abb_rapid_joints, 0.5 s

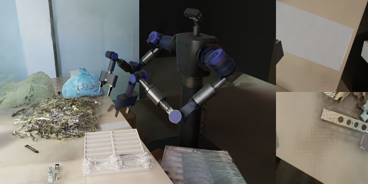R joints 117 -54 -86 -104 41 108 -12, 511 -418 94, 35 12 -93, 55 -83 10, 89. L joints 43 93 -51 -85 -34 95 5, 493 19 95, 14 -40 -91, -94 -34 0, 84. Camera 979 1676 879, -32 -88 -34, -94 34 0
T_ROB_R: MoveAbsJ [116.7,-53.6,-85.6,-103.9,41.1,108.1,-11.8], vmax, fine, tool0;
T_ROB_R: g_MoveTo 89.5;
T_ROB_L: MoveAbsJ [43.2,92.8,-50.6,-84.8,-34.3,94.8,5.0], vmax, fine, tool0;
T_ROB_L: g_MoveTo 84.3;

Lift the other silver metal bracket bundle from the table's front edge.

T_ROB_R: MoveAbsJ [114.3,-41.0,-100.3,-102.9,64.2,83.7,-18.2], vmax, fine, tool0;
T_ROB_L: g_MoveTo 85.3;
